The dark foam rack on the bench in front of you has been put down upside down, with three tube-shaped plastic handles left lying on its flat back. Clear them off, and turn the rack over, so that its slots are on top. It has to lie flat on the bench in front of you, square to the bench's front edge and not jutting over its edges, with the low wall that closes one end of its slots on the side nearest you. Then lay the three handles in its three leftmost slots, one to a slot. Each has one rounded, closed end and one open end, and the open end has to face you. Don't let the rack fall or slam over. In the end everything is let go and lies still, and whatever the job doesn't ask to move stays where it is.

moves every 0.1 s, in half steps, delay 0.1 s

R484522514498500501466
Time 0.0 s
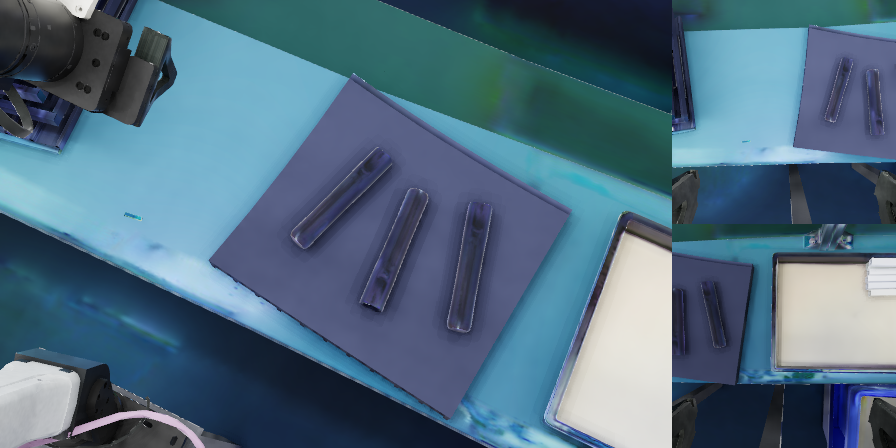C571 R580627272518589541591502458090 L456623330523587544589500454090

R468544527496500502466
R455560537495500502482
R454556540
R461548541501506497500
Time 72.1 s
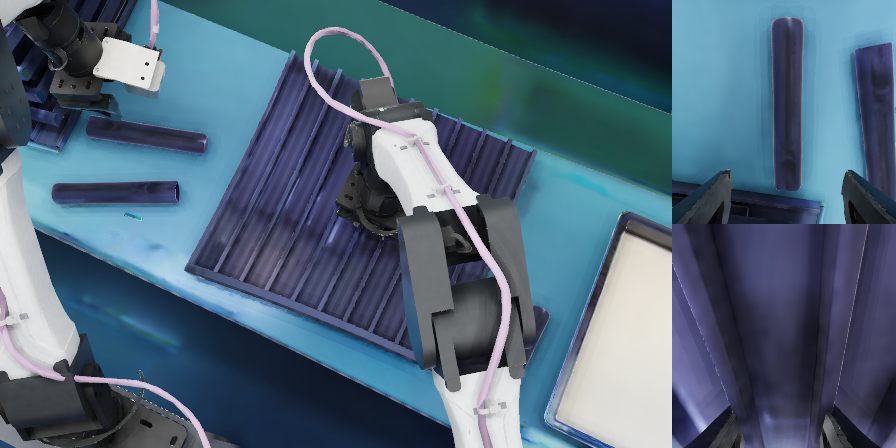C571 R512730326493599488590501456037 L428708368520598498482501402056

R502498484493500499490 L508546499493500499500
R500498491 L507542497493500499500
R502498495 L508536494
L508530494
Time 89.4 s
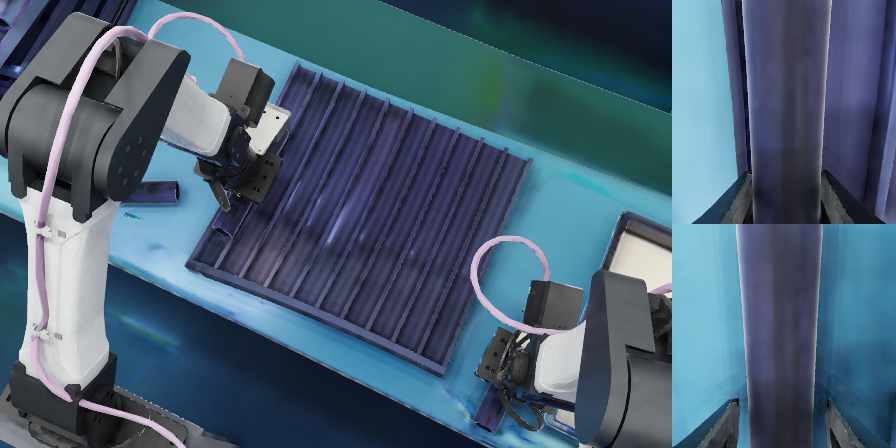C571 R559737282509598517587501451044 L470730347509598518590499457031

R500500500500502500477 L498498496498500501516
R500500500500500500487 L498498496498500501512
R500500500500502500491
R500500500500502500491
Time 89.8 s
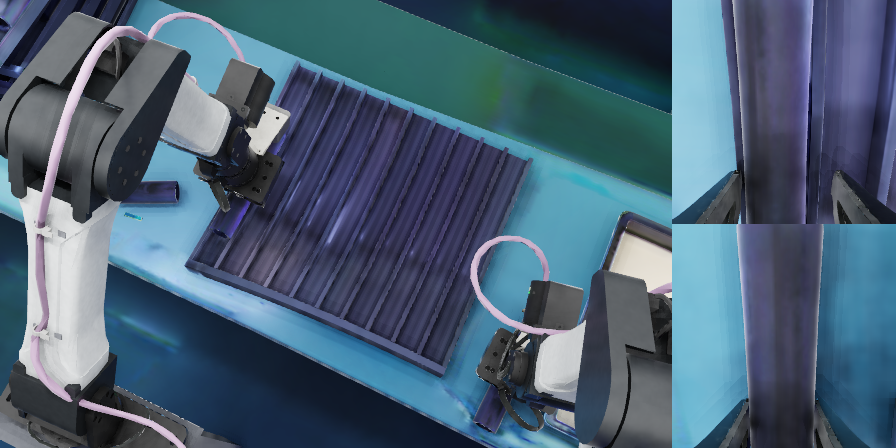C571 R559737282509598517587501451031 L470730346509598518590499457046

R500500500500502500491
R500474500 L500472500
R500446500 L501448502
R497412503502498499490 L491428504502494499500
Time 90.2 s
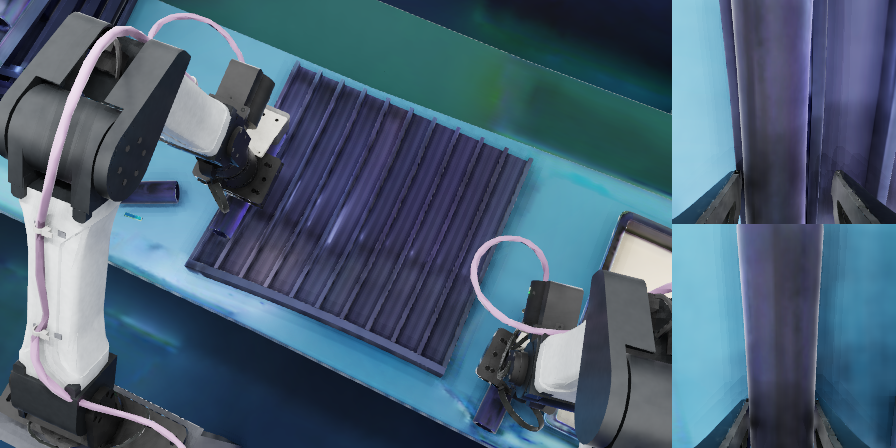C571 R559736281508598516587501451031 L469729345508598515590499457046

R497388508 L484420509504488498500
R472406517 L476440504502476499500
R450434520 L470466496498468501500
R434458525490498502490 L472484491496466502500
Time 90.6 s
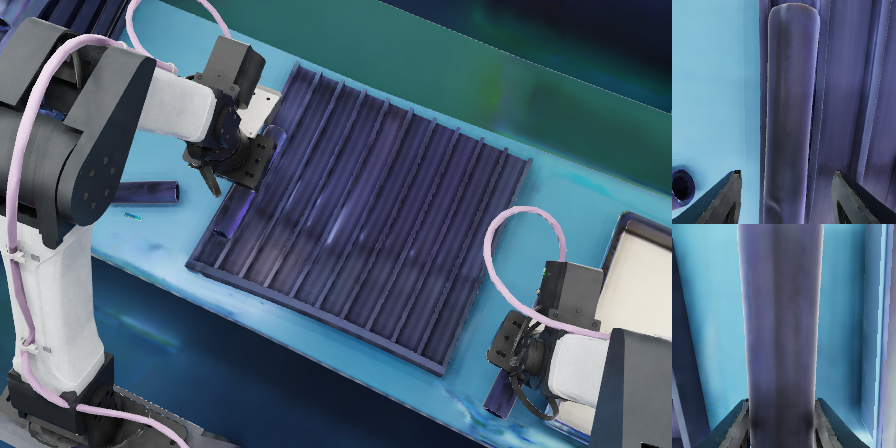C571 R557721286509597520588502452031 L468719347509598519593499464046

R430472535494500501490 L469490490499464503500
R433476545 L466488493501462502500
R432484550499504498490 L463488495501460502500
R452494530 L471488498503470501500
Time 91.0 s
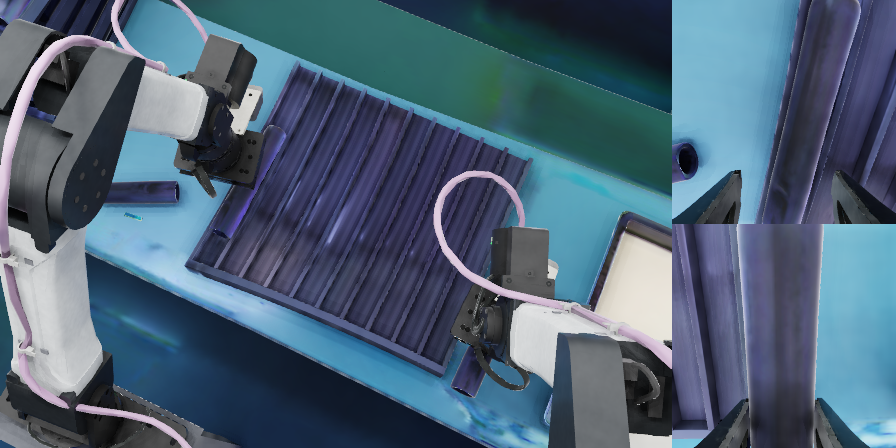C571 R545717294508598520589502455031 L464718347505598518598499481046

R453498527496506500490 L472490497501470502500
R449498529495506498490 L471492493501470502500
R435496546 L465490496502466504500
R448494536 L469490494503472503500
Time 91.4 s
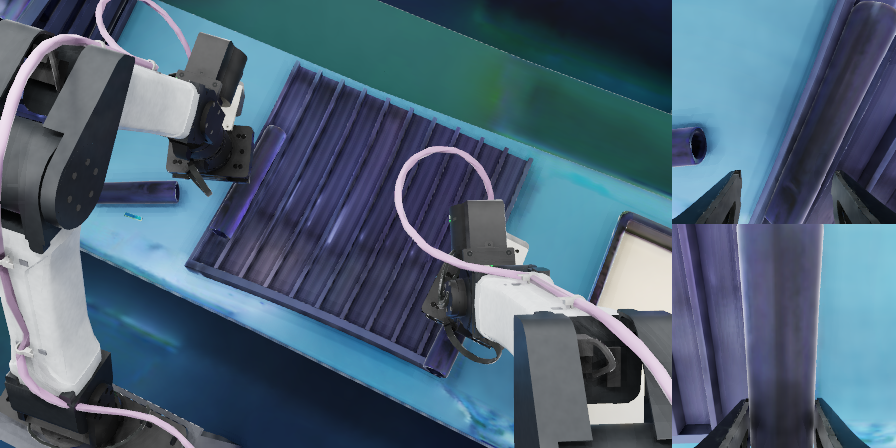C571 R537718300507598518589502454031 L460718347502598518600499495046

R449494534 L469490494503472503500
R450496531497504497490 L469490494503468501500
R439498545 L466490498503464503500
R449496534 L471490498503472503500
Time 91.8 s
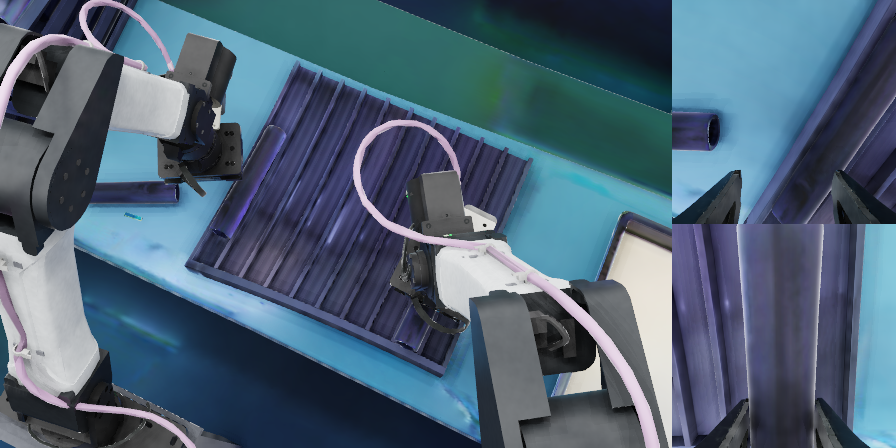C571 R528718308507598518589502455031 L457718346500598519600499509046

R448494532 L472490495502472504500
R449496529 L468492492501470502500
R436498544498502496490 L462492493502464504500
R448496530 L469492494502472504500
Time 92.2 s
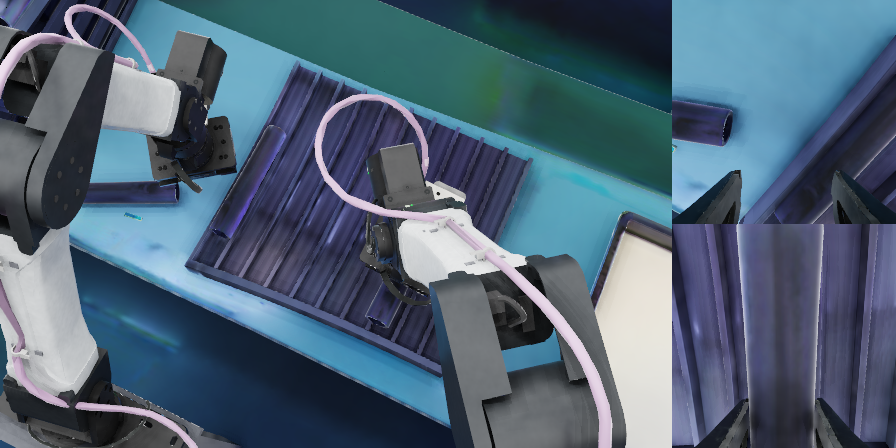C571 R520717315507598518589502455031 L453717347497598519597498523046

R447496528 L470490491502472504500
R449496529496502495490 L468490492502470504500
R437496546 L463490490502464504500
R448496530 L468492492500472504500
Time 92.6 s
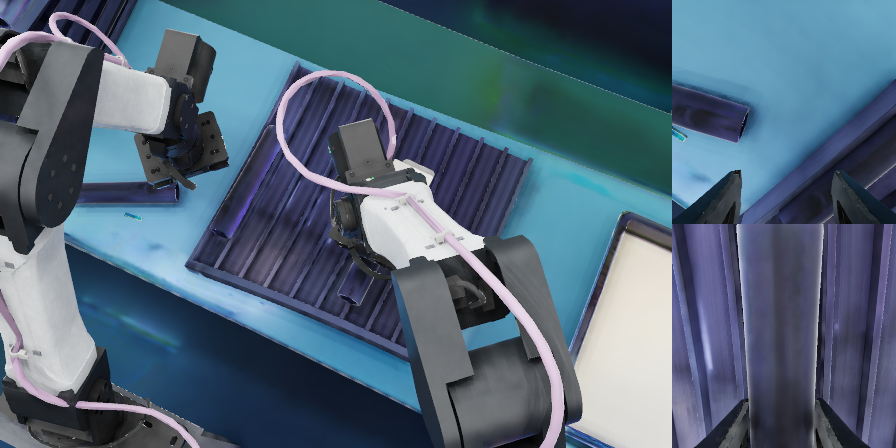C571 R510717323506598519589503455031 L450717347494598519593498536046

R449496523 L469492490500472504500
R451498524496502495490 L467490490500470504500
R439498540496502495490 L462490493502464504500
R450498526 L469490494502472504500
